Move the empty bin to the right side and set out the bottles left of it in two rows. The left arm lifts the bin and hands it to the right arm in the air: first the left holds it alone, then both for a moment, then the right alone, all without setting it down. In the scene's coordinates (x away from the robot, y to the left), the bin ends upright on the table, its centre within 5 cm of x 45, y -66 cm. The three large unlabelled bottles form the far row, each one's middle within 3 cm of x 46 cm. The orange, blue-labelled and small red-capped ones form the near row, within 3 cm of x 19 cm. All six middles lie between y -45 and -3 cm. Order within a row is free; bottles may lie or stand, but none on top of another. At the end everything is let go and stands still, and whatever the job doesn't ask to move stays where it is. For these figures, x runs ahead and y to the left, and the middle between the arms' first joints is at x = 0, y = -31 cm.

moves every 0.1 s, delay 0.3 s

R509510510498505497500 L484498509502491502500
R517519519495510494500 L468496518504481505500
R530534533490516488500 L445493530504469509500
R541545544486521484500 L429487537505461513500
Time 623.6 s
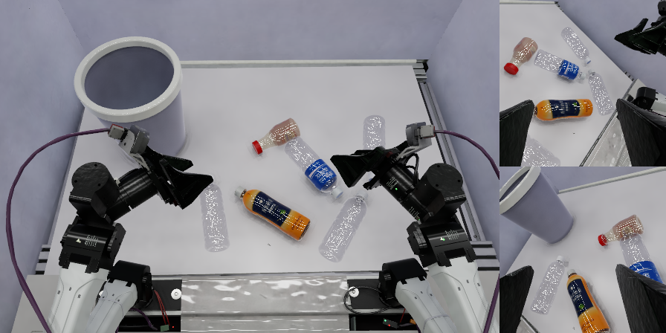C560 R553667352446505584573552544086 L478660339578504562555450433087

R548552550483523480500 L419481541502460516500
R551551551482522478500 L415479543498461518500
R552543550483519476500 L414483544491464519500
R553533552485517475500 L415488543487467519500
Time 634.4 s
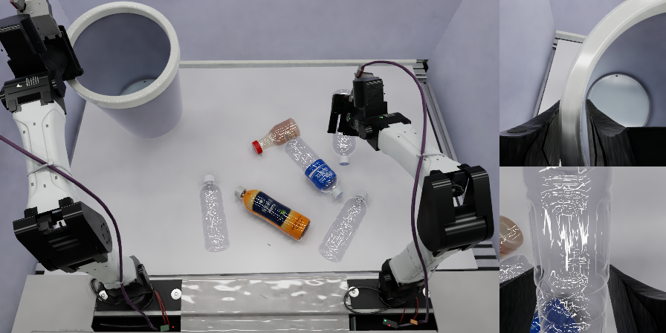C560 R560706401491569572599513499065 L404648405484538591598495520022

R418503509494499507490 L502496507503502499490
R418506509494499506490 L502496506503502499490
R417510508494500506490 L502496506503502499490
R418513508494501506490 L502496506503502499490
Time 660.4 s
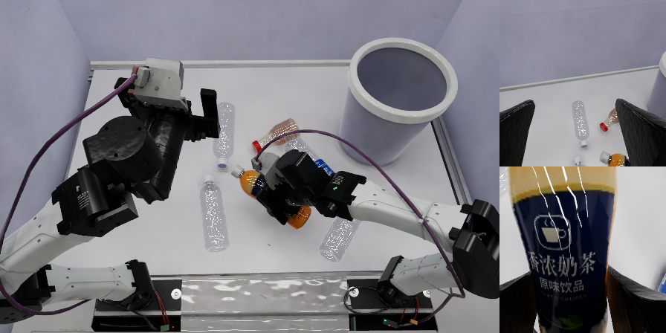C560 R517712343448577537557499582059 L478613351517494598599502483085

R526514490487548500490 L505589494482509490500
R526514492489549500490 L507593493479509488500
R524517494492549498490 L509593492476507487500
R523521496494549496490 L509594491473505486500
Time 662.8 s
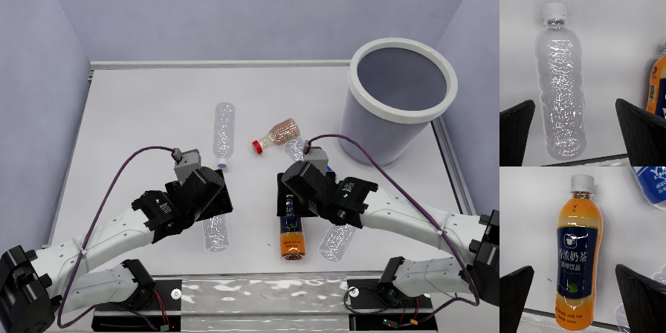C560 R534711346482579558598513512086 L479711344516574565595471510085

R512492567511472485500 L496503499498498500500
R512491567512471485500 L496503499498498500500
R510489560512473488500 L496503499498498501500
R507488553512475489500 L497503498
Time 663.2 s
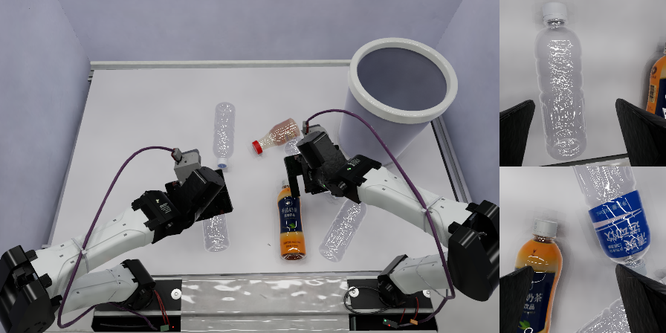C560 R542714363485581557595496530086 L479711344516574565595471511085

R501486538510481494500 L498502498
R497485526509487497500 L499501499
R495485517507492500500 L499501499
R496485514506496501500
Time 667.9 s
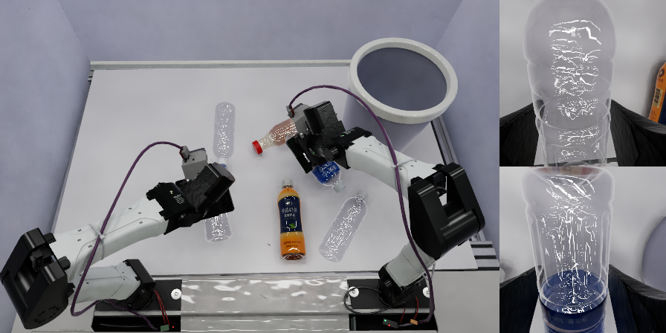C560 R545712382480577560582480554065 L481709344516574565594469513065

R503508495 L493516494497500504490
R502505496 L494512495498500503490
R502505496 L494511496
R502505496 L494511496
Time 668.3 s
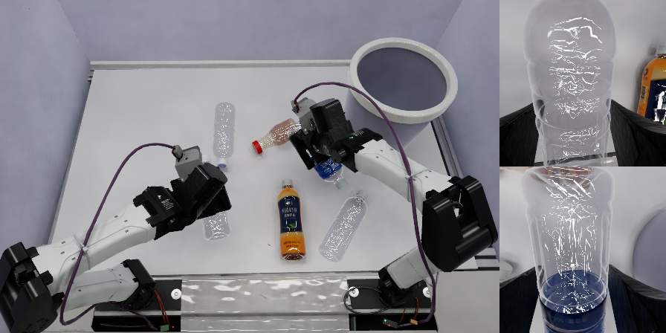C560 R545711381479576561582480553065 L481709344516575565594469513065

R502505496 L494511496
R502505496 L495511496
R502504497 L495511496
L495510496
R500497501 L496508497
R500496502 L496508497
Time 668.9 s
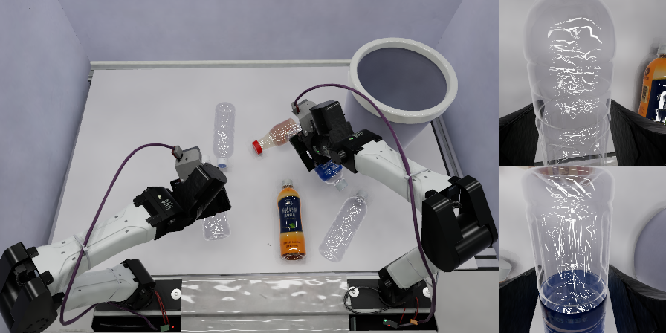C560 R546713380480577560582480554065 L480710344515575564594470513065

R500496501 L496508497
R500497501 L496508497
R500497500 L496507498
R500496500 L498504499
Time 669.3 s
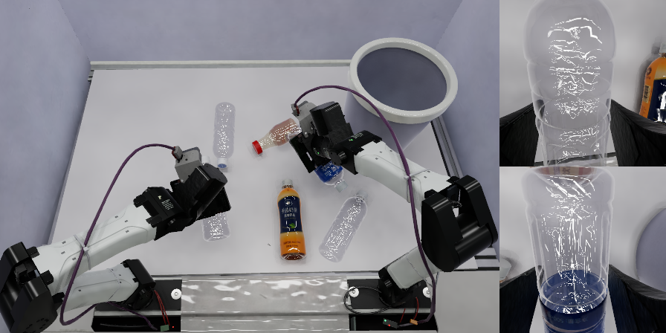C560 R546713380479577560582480554065 L480710344515575564594470513065

R500496500
R500496500
R500496500
R500496500
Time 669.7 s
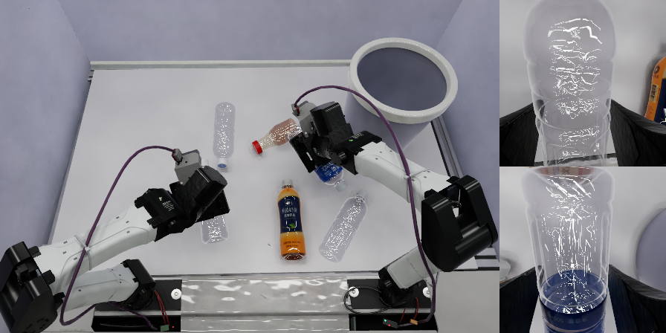C560 R546713380479577560582480554065 L479712343514576563595472514065

R500496500
R500497500
hold
hold
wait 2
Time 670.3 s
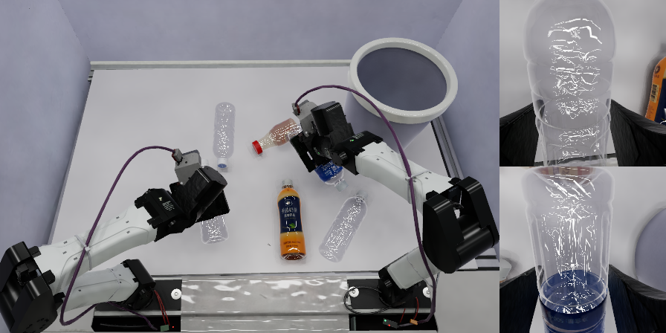C560 R546712380479576561582480553065 L479712343514576563595472514065

R487497490497503503490 L494496518500498500490
R473493480496506506490 L487493536499495501490
R454488467493510510490 L478490560497495502490
R440482457491513513490 L477482577497498502490
R435479454490517514490 L481478588499505499490
R436479455489521513490 L483481591500511499490
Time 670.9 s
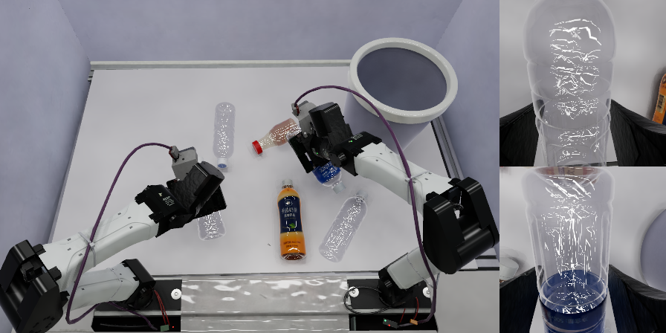C560 R540713376477577559584485552065 L473714350504579561595477523065

R438489454488524510490 L483493589500517499490
R440501454486525507490 L483501588500521499490
R443519454485527502490 L485511584501525498490
R447529454486528499490 L486517581502527498490
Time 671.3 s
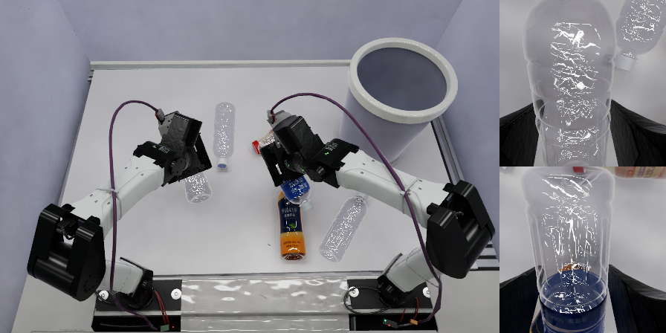C560 R517704361469577555589503545065 L463713376499583556594482528065

R458543463488530494490 L493524564501526497490
R467553471491532491490 L498529549500524496490
R485558485494530487490 L504524530500518496490
R498558494497526485490 L508517519500513495490
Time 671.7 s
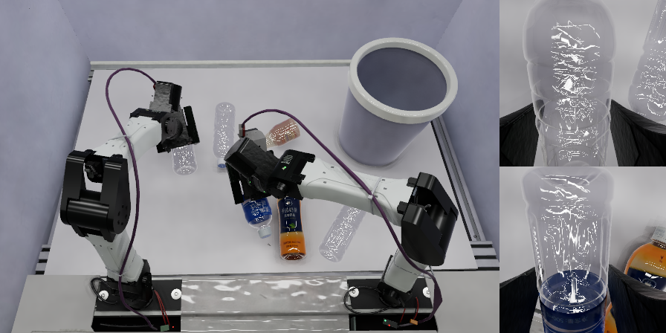C560 R497710346475584548595512528065 L455724398505586550598486514065

R508545500499519486490 L508502515502509495490
R509532502501512488490 L506500512502506496490
R507517503502507491490 L505500509501505496522
R506508504503504493490 L505501507501504496522
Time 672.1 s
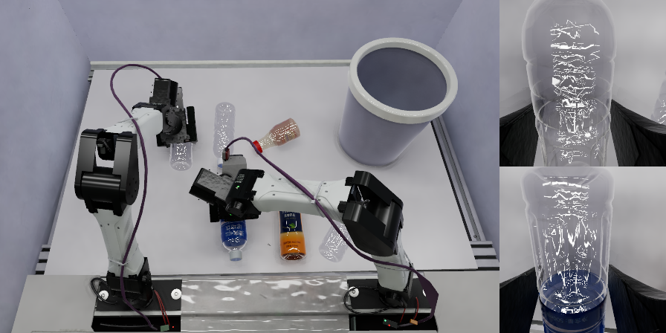C560 R491728342495590544600503505065 L455732403511588547599486503065

R507507502502503493490 L505501507500504496521
R507507502502503493490 L505497507501504495500
R507507502502502493490 L505497507501504496500
R506507502502502493490 L505497507501504496500
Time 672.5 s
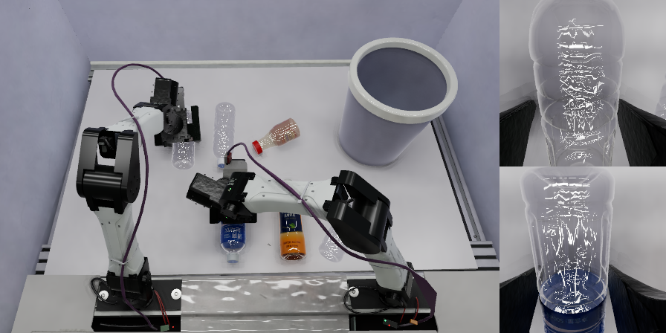C560 R491730342498590544600502501065 L455733404512588546599486502085

R506507502503502493490 L505497507501504496500
R506507501503501493522 L505497507501504495500
R506507502502501493522 L505497507501504495500
R507508502502502492522 L505497507501503495500
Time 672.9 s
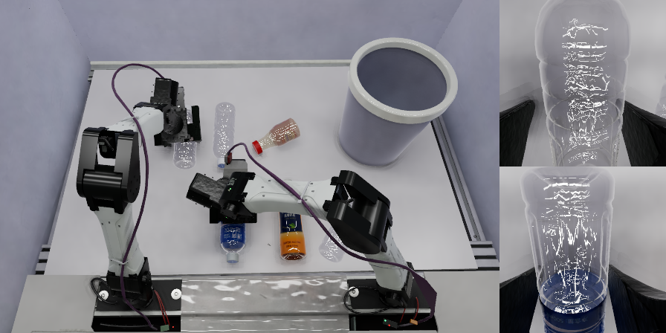C560 R491730342498590544600502500065 L455733404512588546599486502085

R507507502502501492500 L505497507501503495500
R507507501502501493500 L505497507501503495500
R507507502502501493500 L504497507501503495500
R507507501502501493500 L505497507501503495500
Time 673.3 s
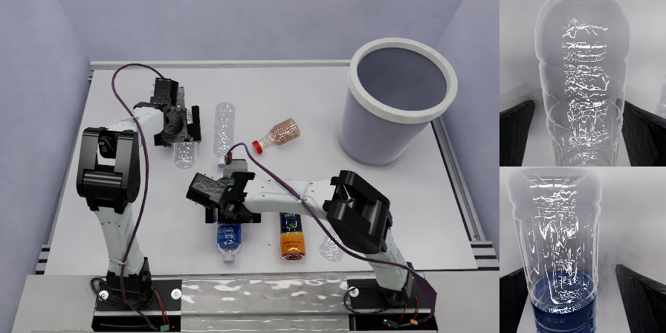C560 R491730342498590544600502500086 L455733404512588546599486502085

R508507501502501492500 L504477506506503495500
R508507500502501492500 L504458506510503495500
R509490501504501496500 L508430506517508498500
R509472501505502501500 L512404506524514500500
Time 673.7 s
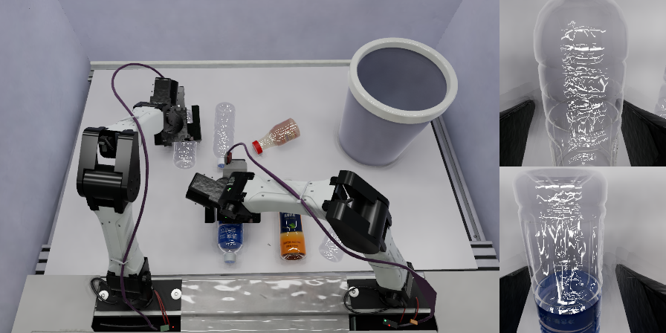C560 R491730342498590544600502500086 L455733404513588547599485501085

R526456500507504504500 L534400505526523503500
R545440497507507508500 L556412503524530506500
R567444493507510507500 L582448501516536508500
R578455494506513506500 L594477500509539510500
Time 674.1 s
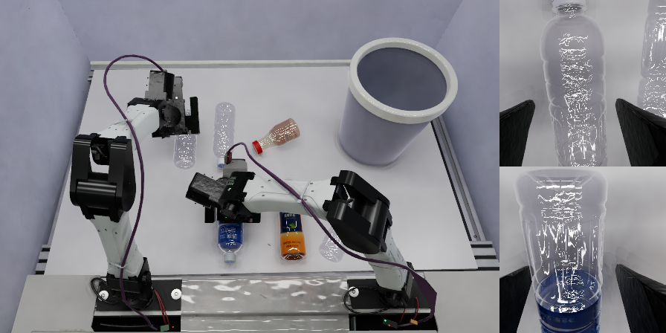C560 R491727342496589545600504499086 L456715406515579559599486493085

R586475495505516504500 L593497500506538512500
R590490494504518502500 L590511502504536513500
R590495494505519505500 L588516501505535513500
R588492494507521509500 L588512501507534512500
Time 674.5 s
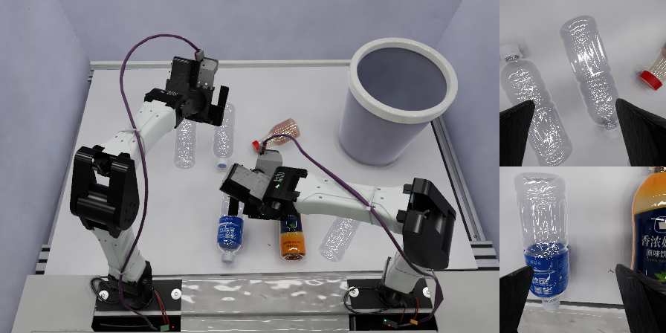C560 R511709338488586550598519491086 L483703406531572562590498457085

R587491495511523515500 L582505502509531510500
R585491495514525519500 L576501503510528508500
R578499496516526521500 L561499503510523506500
R570505497518526521500 L550498503509519505500
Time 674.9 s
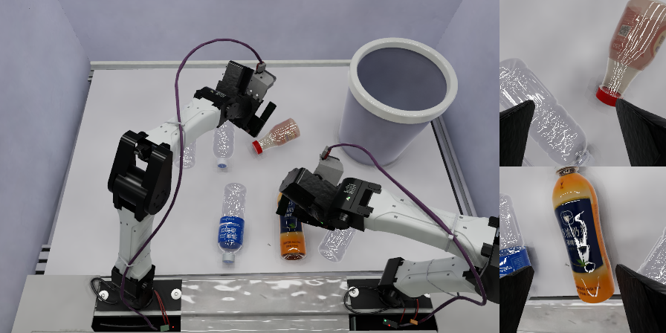C560 R538706335487581557591532475086 L511712406541575551570510430085

R550520498509520510500 L529496503506512503500
R532531500500515499500 L515492504504507501500
R517529501493509492500 L505489503503504500500
R510522500493505491500 L503488503502502500500
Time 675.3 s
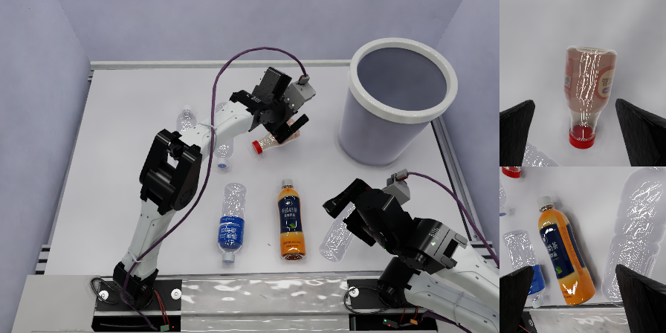C560 R559704333480562576569564466086 L528716405548574548554518418085

R508511501496504493500 L503487503502502499500
R508507501498503495500 L503487503502502499500
R508507501498503495500 L503489502
R507507501498503495500 L503490502
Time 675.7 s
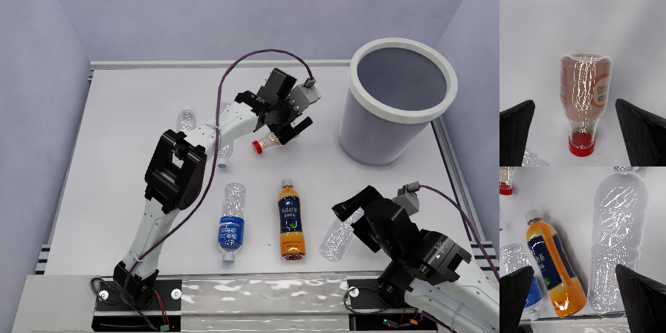C560 R561709333485565574569561460086 L529716405547574547552520417085

R506507500498503495500 L503490502
R506507500498502495500 L503490502
R506507500498502495500 L503490502
R507507500498502494500 L503490502
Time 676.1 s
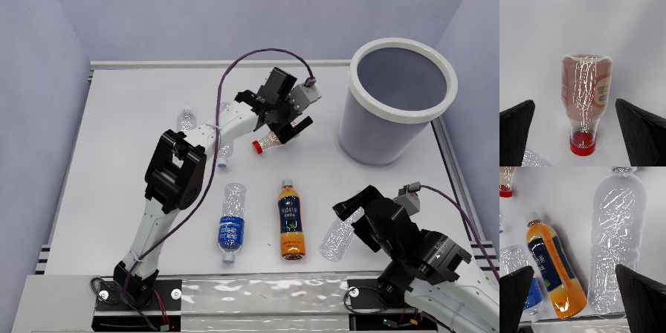C560 R562709333486565575568561459086 L529715405547574547552520417085

R506507500498502495500 L503490502
R506507500498502494500 L503490502
R506507500498502495500 L503491502
R506507500498502495500 L502495501
R507507500498502494500 L501498499
R506507500498502494500
R506507500498502495500
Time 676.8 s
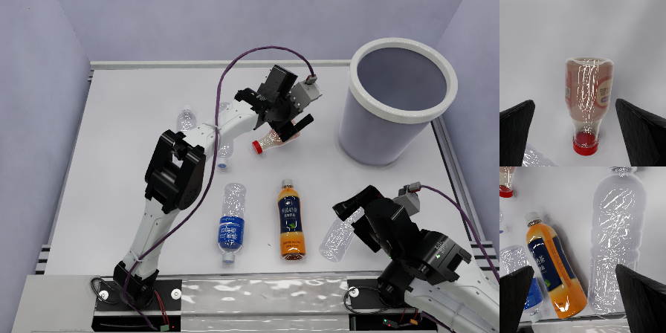C560 R562709333486565575568561459086 L529713406548573548551521417085

R506507500498502495500
R507507500498502494500
R506507500498502494500
R506507500498502495500
R506507500498502495500
R507507500498503494500
R506507500498502494500
R506507500498502494500
R507507500498502494500
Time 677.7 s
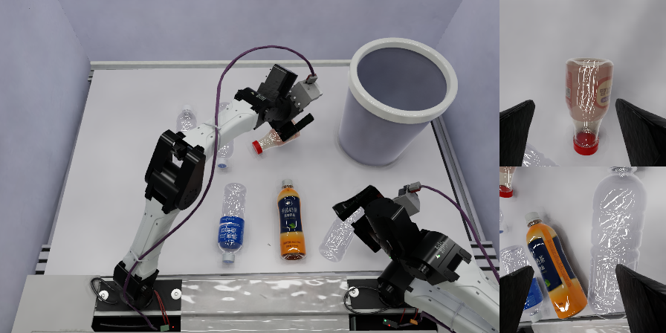C560 R562709333486565575568561459086 L530713406549573548551521416085

R508526502487503483500 L500518501497501502500
R510544504475504471500 L501536502495502504500
R510558503467503462500 L501551502493502506500
R509556503466502462500 L499560501492502507500
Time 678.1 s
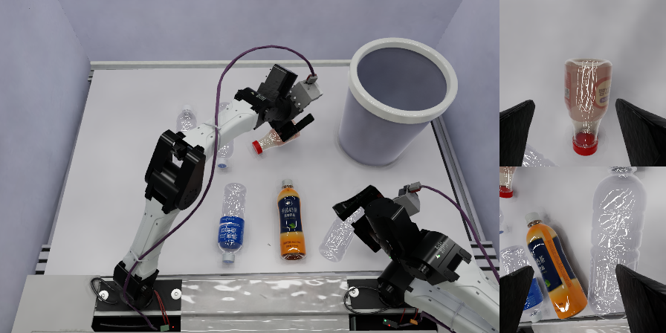C560 R562710333487566574568560459086 L530713406549573547551521416085

R504536505476500472500 L498551501493501506500
R502522506484500480500 L499535502495501504500
R501507506492500488500 L500515504
R502501504496499492500 L501503505
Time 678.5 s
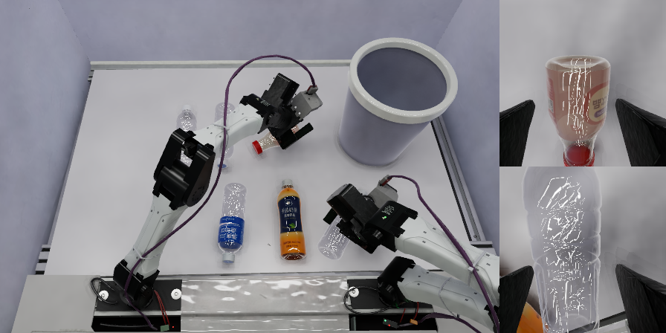C560 R565731332519589542581510443086 L530729405545580540548517414085

R504497502499499494460 L499503503500500500460
R504496502499499495460 L498503503500500501460
R505496501499499495460 L498503503500500501460
R505496501499499494460 L498503503500500501460
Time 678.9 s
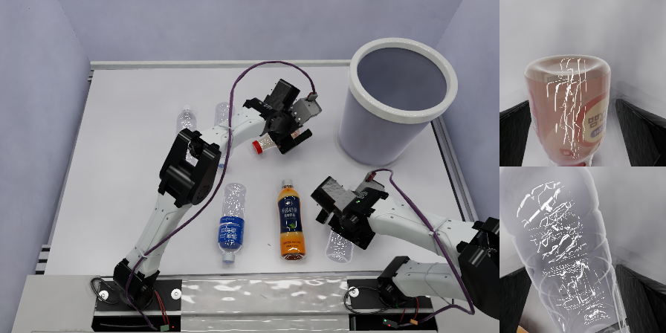C560 R563733333524590537582502442076 L530732405544581539547516413075

R505496501499500494460 L498503503500500500460
R505496501499500494460 L499503503500500500460
R505496501499500495490 L499503503500500500460
R503476502511500507490 L499483503503499498490
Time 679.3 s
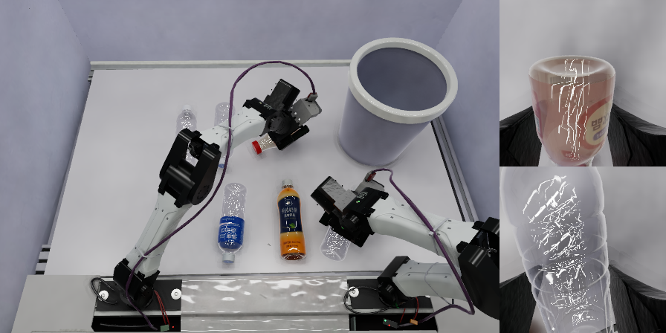C560 R563733333524590537582502442065 L530732405544581538547516413056

R502455503524500519490 L499463503506499496490
R501437503534500529490 L499443504509499494490
R504433499536501531490 L499424504512499491490
R507462496520501516490 L499429503511499492490
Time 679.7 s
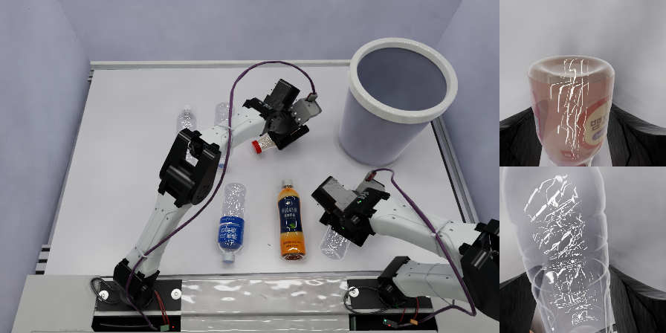C560 R562728335516588546581515443064 L530732405544581538546516413055

R509491495506501502490 L498446502508499494490
R510513496495502492490 L497471501505499497490
R509515496494502491490 L496491500
R508512497496502493490 L496494499
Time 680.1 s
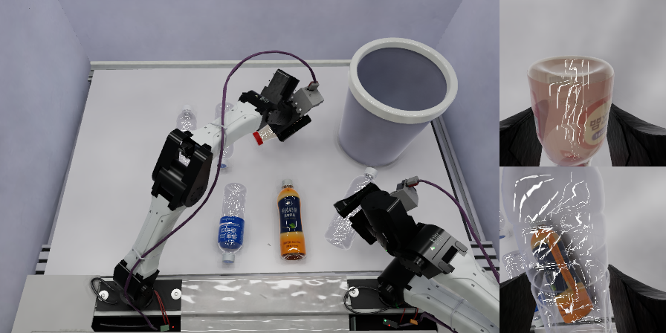C560 R561707335488565575568560458064 L531715406550574545548520414055

R507510498496502493490 L496494500
R507510498497502494490 L496494500
R507509498497502494490 L496494500
R507509498497502494490 L496494499
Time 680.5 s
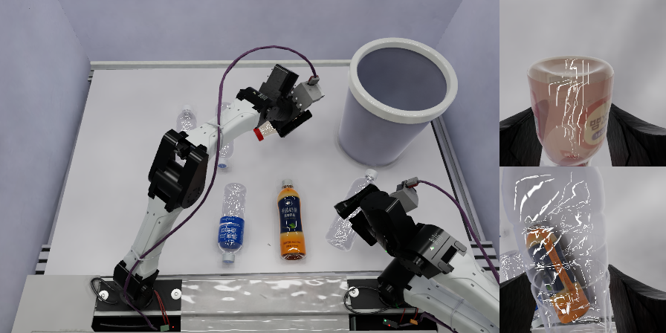C560 R561709335490567573569558456064 L531715406550574545548520415055

R507508499497502494490 L496494500
R507508499497502494490 L497494500
R507508498497502494490 L497492500
R507508498497502494490 L497492500
R507508498497502494490 L497492500
R507508499497502494490 L497492500
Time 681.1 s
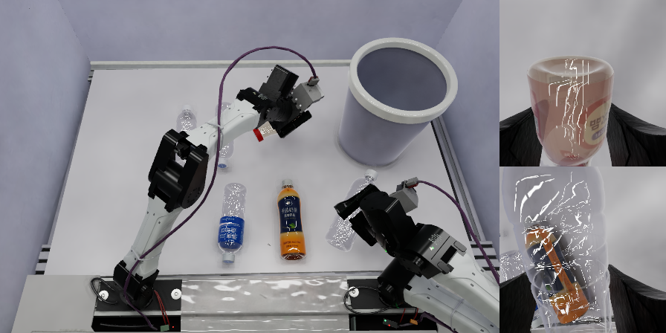C560 R562709335490567573569558456064 L531715406550574545548520414055

R507508498497502494490 L497493500
R507508498497502494490 L498491501
R507508498497502494490 L499488503
R507508499497502494490 L500487504503499498490
R507508499497502494490 L500487504503499498490
R507508498497502494490 L500487504503499498490
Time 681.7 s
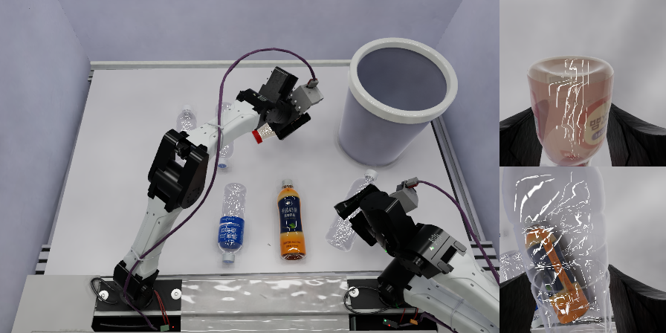C560 R562709335490567573569558456064 L530717405549575544548519414055

R506508498497501494490 L500487504503499498490
R507508498497501494490 L500487504503499498490
R507508499497502494490 L500487503503499498490
R507508498497502494490 L500490503
R506508498497501494490 L500495502
R506508498497501494490
R507508498497502494490 L499504501
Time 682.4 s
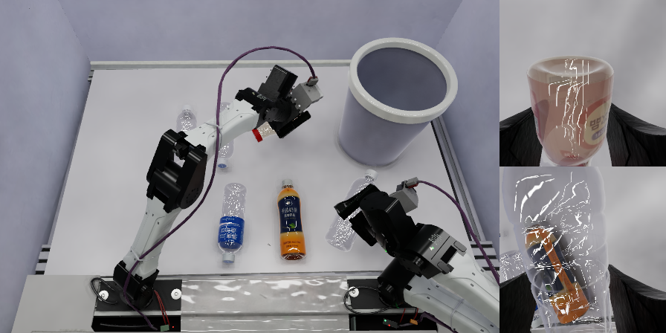C560 R562709335490567573569558456064 L530713406550573546548520415055

R507508498497502494490 L499504500
R507508498497502494490 L499504500
R507508499497502494490 L492492495500495500490
R507508499497502494490 L486480490500490498490
R507508499497502494490 L467480475497483499490
R506508498497501494490 L453481463495477499490
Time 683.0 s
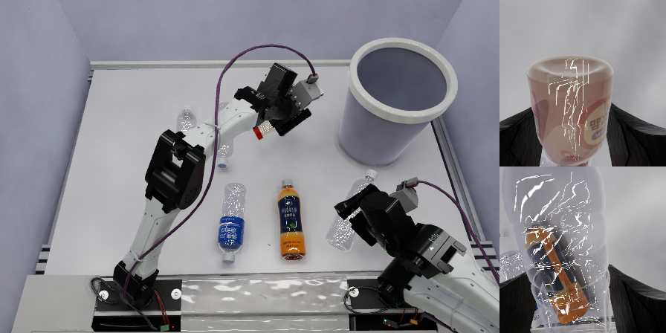C560 R562709335490567573569558456064 L530712406551573547548521415055

R497507511490500486490 L441493454493472499490
R487504525482498478490 L437505451492470500490
R471498545480494476490 L436514453492468500490
R458488560483490480490 L435519454493467500490
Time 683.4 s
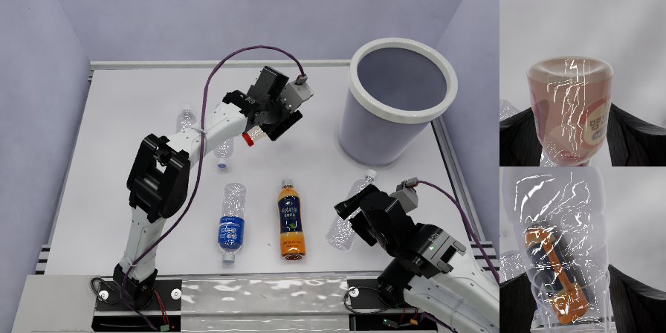C560 R562710335491569572570556455064 L518706395543575551561518423055

R450485567491485489490 L434520455495467499490
R447481568495482495490 L434518454497466499490
R446487570498480497490 L435516455500466497490
R446494569498478497490 L435515456503466497490
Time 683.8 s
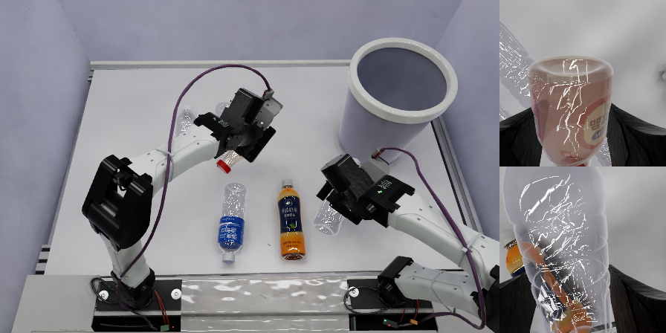C560 R552712350508585552582524449064 L497709378528579555579514440055

R446502568499477497490 L434518455505466495490
R446506568500476498490 L433519455507466494490
R446510568502475499490 L437525459508467493490
R446514568503475499490 L441530462508468494490
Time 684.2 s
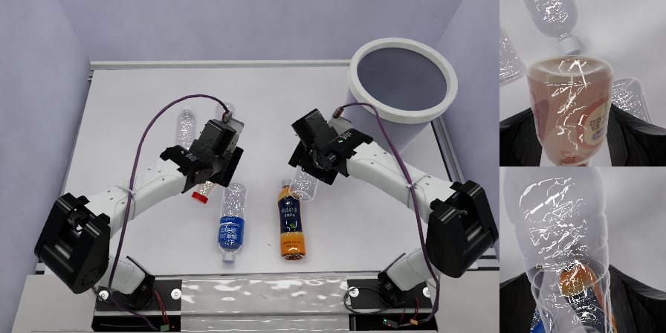C560 R536711371501586550590521463064 L477712362514577562593511465055

R450522564503475499490 L455538474501473500490
R453528560503476499490 L467544482493479506490
R465535544501480498490 L480541493487485511490
R475538531500483497490 L486540495485490514490
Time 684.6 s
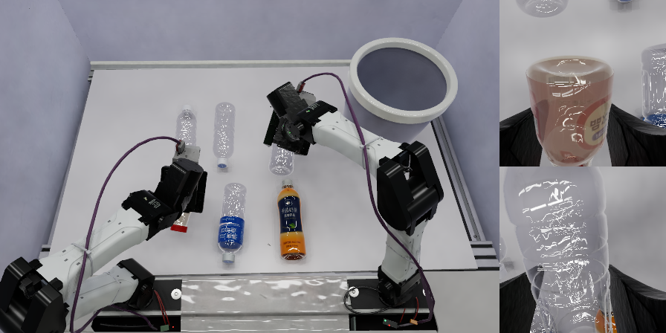C560 R521717392491586550596520482064 L460718349503570571600504491055

R486533516498489497490 L490528497489493511490
R492525510498492498490 L493513500495495507490
R494512508500495499490 L496503503499496504532
R495502508501497501490 L496502503500497504532
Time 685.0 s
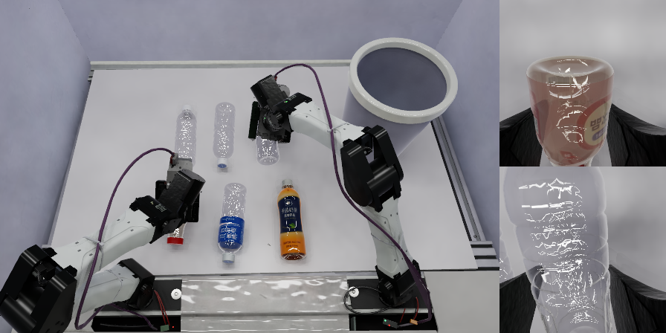C560 R513730402486588546598517498064 L456730346490579560599513499055

R495500508 L496502502499497504530
R496501507 L496502502499497504500
R496501507 L495502501499497504500
R496501507 L495503501499497504500
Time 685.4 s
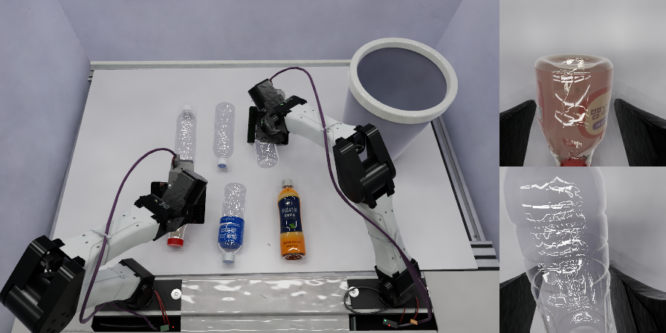C560 R512733402485588544599516500064 L456730347490579561599513500085

R496501507 L495503501499497504500
R496501507501499500523 L495503501499497504500
R497501507501499500523 L495503501498497504500
R497501507501499500522 L495503500498497504500
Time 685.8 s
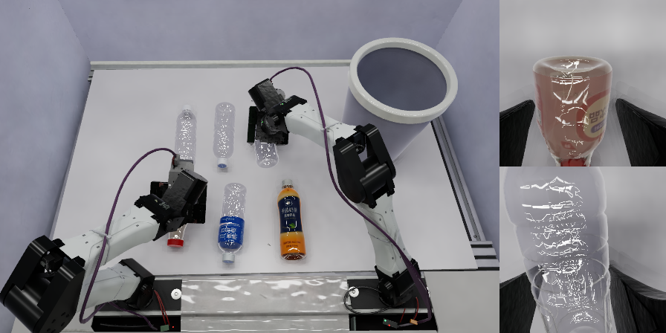C560 R512733402485588544599517500064 L456730347490579561599513500085

R498503505 L495503500498497504500
R498503505 L495502500498497504500
R498503505 L496502500498497504500
R498503505 L496502500498497504500
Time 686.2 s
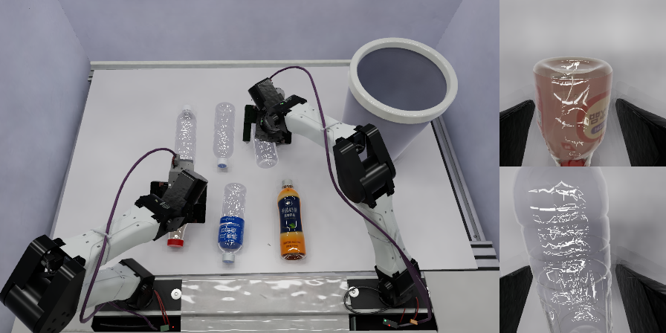C560 R512732403484588545598517500086 L456730347489579561599513500085

R498503505 L496487501506498498500
R498503505 L497471501515498491500
R499487504503499501500 L497451501525498483500
R501472501505499503500 L495443498530498480500
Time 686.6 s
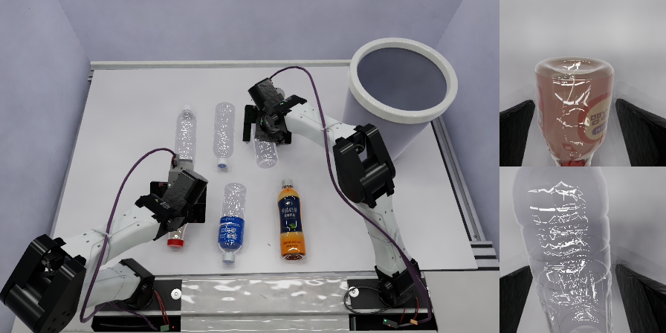C560 R512732403484588545598517500086 L456730347489578561599513501085

R503450497508499505500 L494449496526498482500
R505429494511500507500 L494458496520498486500
R508416489513500509500 L495472497512498492500
R510412486513500509500 L496481497507498495500
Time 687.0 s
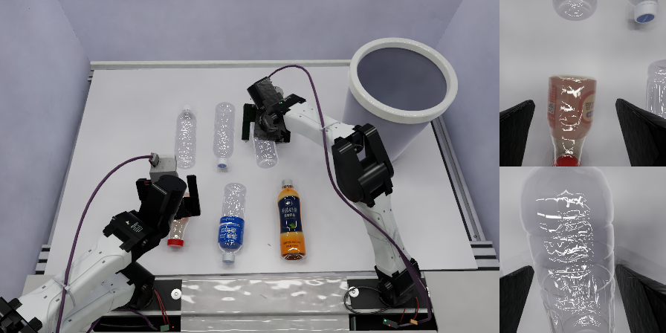C560 R511732404484587546598517501086 L457708349507551586599485501085

R512428483511500507500 L497493498502498499500
R513448482507500505500 L498499499
R511475484503500502500 L499504499497499502500
R509490488 L500505499497500502500
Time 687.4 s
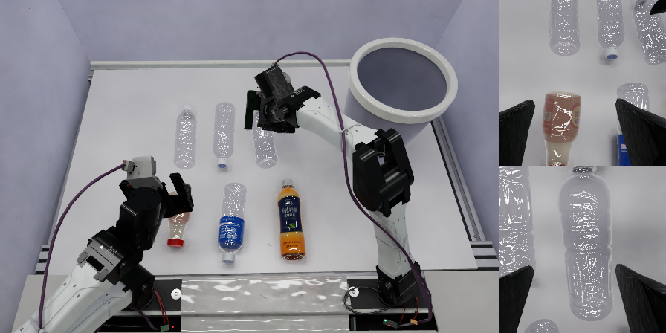C560 R512708402476579557597526504086 L456697349511536593597474499085

R507495492 L500505499497500502500
R506495493 L500505499497500502500
R505492494 L500505500497500502500
R505492494 L501505500496500502500
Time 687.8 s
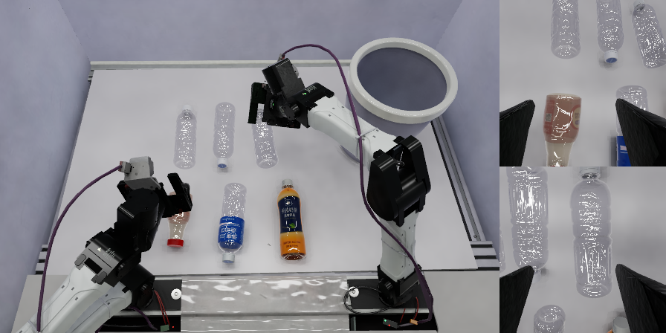C560 R514703400475577558596527505086 L455697349510535593597474500085

R505492494 L501505500497500502500
R505493494 L501505500497500502500
R505493494 L501504500497500502500
R504492494 L501504500497500501500
R503490495 L501504500497500502500
R503490495 L501504500497500502500
